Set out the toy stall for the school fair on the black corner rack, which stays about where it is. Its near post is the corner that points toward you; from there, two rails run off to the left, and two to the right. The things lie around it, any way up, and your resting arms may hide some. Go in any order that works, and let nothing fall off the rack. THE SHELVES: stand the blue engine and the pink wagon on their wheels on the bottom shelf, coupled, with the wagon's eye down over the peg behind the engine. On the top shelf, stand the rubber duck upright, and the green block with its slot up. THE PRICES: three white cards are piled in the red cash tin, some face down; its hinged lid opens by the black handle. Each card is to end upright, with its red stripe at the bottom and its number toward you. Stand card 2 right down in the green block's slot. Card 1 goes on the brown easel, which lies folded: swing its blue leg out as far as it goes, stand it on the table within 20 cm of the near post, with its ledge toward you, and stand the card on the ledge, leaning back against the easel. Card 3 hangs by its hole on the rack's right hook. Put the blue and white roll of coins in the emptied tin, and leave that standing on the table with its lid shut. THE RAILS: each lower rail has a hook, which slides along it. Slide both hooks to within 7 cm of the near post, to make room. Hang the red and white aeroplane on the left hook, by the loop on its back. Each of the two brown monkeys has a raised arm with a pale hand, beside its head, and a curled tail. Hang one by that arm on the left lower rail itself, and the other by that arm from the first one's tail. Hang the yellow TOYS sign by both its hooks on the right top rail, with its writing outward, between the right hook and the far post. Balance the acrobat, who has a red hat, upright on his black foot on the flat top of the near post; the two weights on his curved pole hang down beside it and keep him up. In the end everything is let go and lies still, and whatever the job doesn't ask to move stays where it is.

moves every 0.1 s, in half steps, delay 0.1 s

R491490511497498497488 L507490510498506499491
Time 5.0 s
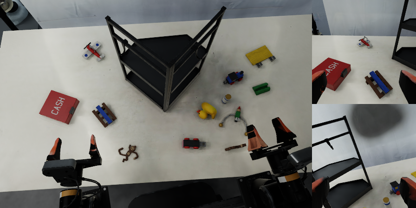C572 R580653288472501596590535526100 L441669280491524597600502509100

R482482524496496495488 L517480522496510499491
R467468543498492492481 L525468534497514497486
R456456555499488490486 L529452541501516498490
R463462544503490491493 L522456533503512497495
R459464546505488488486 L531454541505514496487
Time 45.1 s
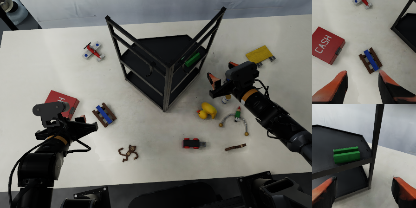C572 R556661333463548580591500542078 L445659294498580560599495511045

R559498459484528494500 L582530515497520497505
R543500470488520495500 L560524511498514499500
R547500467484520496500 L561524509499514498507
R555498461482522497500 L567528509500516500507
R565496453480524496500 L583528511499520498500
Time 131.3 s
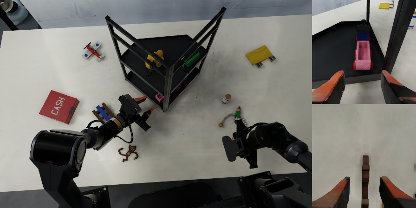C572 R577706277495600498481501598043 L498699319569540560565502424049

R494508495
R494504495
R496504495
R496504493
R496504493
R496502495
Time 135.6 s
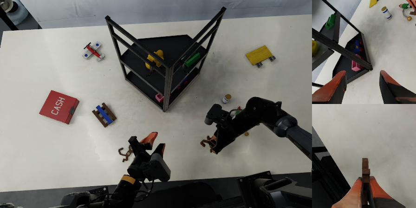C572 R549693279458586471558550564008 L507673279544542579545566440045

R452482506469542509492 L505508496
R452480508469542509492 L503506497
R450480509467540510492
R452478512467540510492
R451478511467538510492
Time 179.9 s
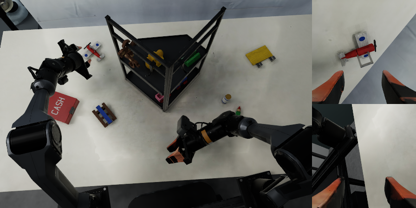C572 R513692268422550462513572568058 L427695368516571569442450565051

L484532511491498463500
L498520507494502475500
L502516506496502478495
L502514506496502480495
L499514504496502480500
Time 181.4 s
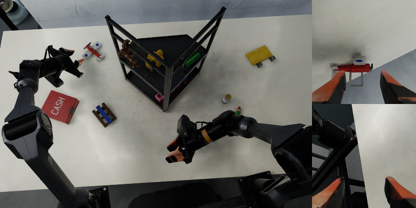C572 R513692269422550462513572568058 L419703370531569566428472563047

L511502501
L507502502
L504500501
hold
hold
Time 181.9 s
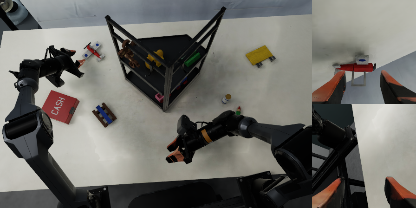C572 R513692269422550462513572568058 L420703370533568565428474564047

hold
L508514514
L513524523
L513524523502498499500
L516524525502498499492
L516520525502498501492
L512516526
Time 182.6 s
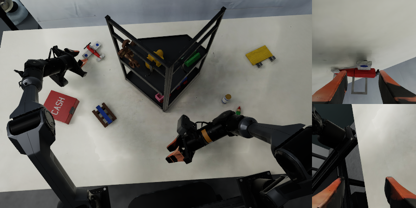C572 R513692269422550462513572568058 L422708374534568565427476564039

L509514522
L507510517
L507510515
L507510515
L507510517
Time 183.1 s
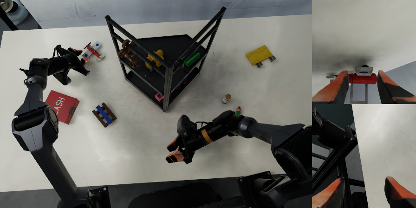C572 R513692269422550462513572568058 L424711376534568565427475564039

L507510517
L506506513
L503504510
L502502506
L502500506
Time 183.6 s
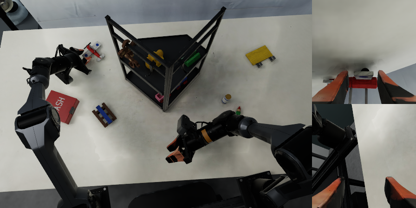C572 R513692269422550462513572568058 L424712378534568565427475564039

L501500504
L501500504
hold
hold
hold
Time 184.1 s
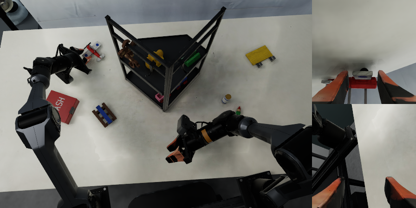C572 R513692269422550462513572568058 L425712378533568566427474563039

hold
L500500500500500500478
L500500500500500500478
L500500500500500500489
L500500500500500500494
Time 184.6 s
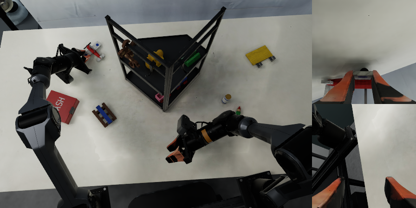C572 R513692269422550462513572568058 L425712378533568566427474563023

L500500500500500500494
L500500500500500500494
L500500500500500500504
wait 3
R500500500500500500490 L500484500
R500500500500500500490 L500468500
R500500500500500500483 L501442496500502500500
R500500500500500500488 L502416493501504502500
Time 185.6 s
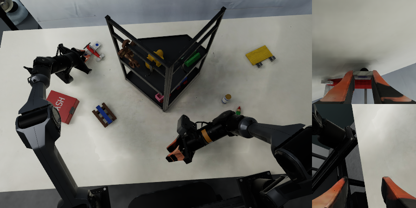C572 R513692269422550462513572568043 L424711378532569565427475563023

R500500500500500500494 L520420469502516508500
L531436445502526512500
L534464440500528513500
L539482430498532513500
L544486422496534516500
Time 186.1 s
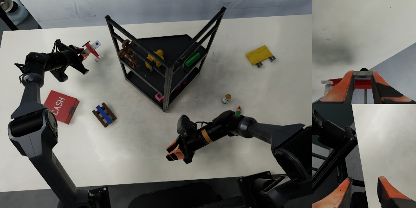C572 R513692269422550462513572568037 L428700370536571561437470572023

L543484427498534515500
L545482426500536515500
L544482424500536515500
L541484427500534513500
L544484424500534513500
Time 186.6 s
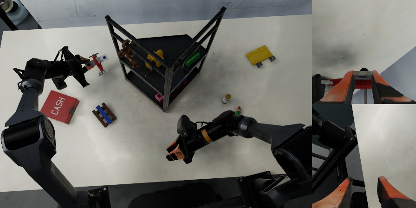C572 R513692269422550462513572568037 L436697356541575551458466584023

L547484421502536512500
L544486424502534512500
L548486425502536512500
L550486422502536512500
L549486427502534512500
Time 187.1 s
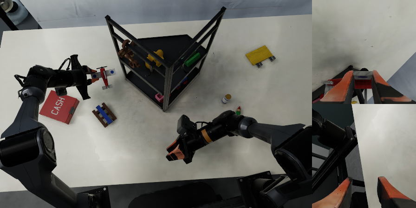C572 R513692269422550462513572568037 L444694342545579543481462590023

L553488428503534510500
L557488426503536511500
L555488431503534510500
L557488431505536509500
L560490430505538509500
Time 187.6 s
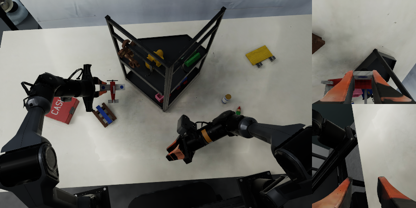C572 R513692269422550462513572568037 L454692330547581534504459591023

L555492433504534507500
L557492433504536507500
L558492428505536509500
L553492434504534507500
L555492431504536507500
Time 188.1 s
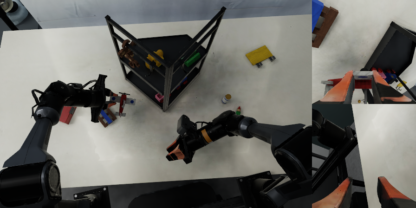C572 R513692269422550462513572568037 L466690318549583526528456586023

L556494429506536507500
L551494435504534507500
L553496432506534507500
L554494430506536507500
L547496434506534505500
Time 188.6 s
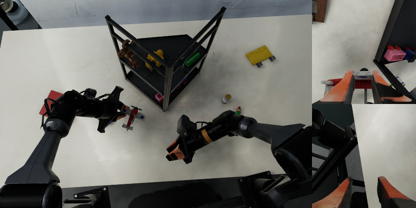C572 R513692269422550462513572568037 L477688305551584518549455575023

L547496434506534505500
L548496429507536504500
L543498435506534505500
L541498435507534504500
L540498438507534504500
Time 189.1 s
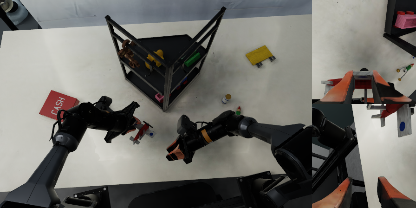C572 R513692269422550462513572568037 L487687294551585510566453559023

L539498440507532504500
L525498457503522503500
L518500463502518501500
L515500466502516501500
L516500464502516501500
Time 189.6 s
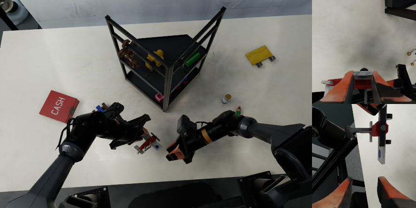C572 R513692269422550462513572568037 L493686285551586505575453546023

L514500469502514501500
L511500474502512501500
L510500476502512501500
L508500479502512501500
L508502479502510501500
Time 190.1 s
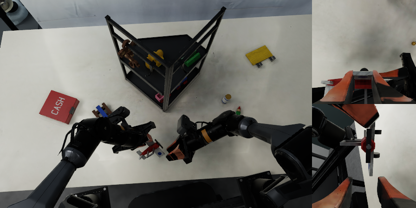C572 R513692269422550462513572568037 L496686281551586502579453539023

L506502479502510499500
L504502484502506499500
L502500491
L500500494
L501500496
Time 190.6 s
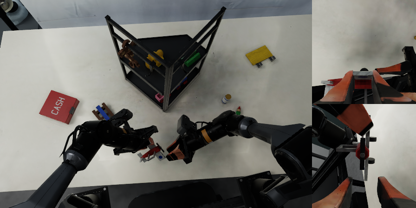C572 R513692269422550462513572568037 L497686279551586501580452536023

hold
L499500496
hold
hold
hold
hold
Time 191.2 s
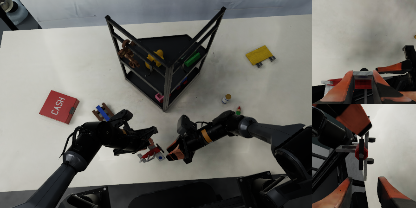C572 R513692269422550462513572568037 L497686278551586501580452535023

hold
R487506498
R475510495498502501500
R477510494
R477516494
R479520494
R480522496
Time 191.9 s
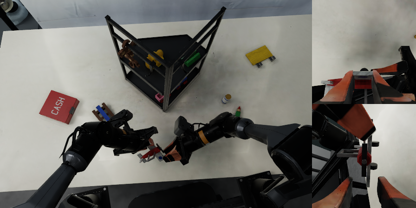C572 R510692267421548463513573567037 L497686278551586501580452535023

R482520495
R482518497
R482518497
R482520495
R484518496
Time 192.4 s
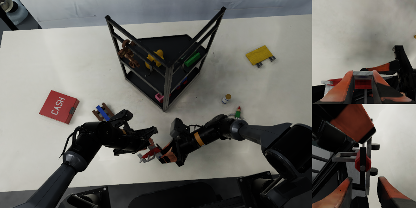C572 R506694266421548463513573567037 L497686278551586501580452535023

R489516497
R494512500
R496512501
R498512501
R498512501
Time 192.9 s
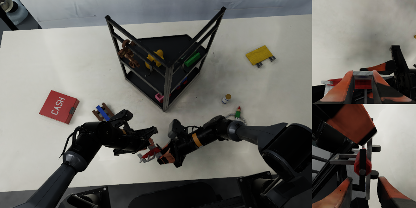C572 R505695266421548463513573567037 L497686278551586501580452535023

R498510501
R498506501
hold
hold
hold
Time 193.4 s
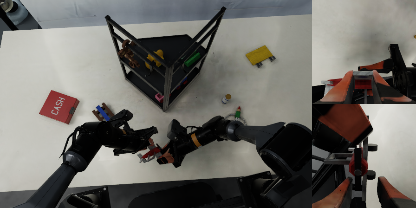C572 R505696266421549463514573567037 L497686278551586501580452535023

R500500500501500502463
R500500500501500502463
R500500500500500500479
R502502501499502498494
R502502501498502499494
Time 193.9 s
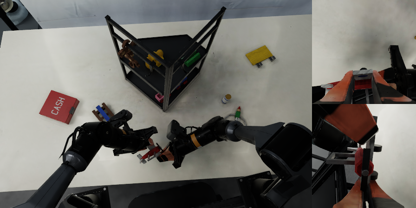C572 R505696266421549463512572569007 L497687278551586501580452536024

R502500501498502499494
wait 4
L501498502500502500523
L502498501500502500523
L501500502500500500514
L499502498
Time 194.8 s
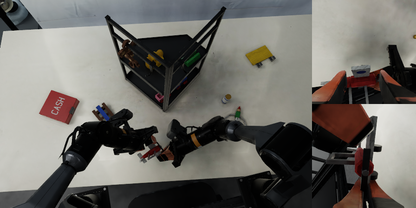C572 R505696266421549463515573566007 L497686279551586502580451534046

R499498496 L499504498
R499498496 L499504498
hold
L493494498
L488484495
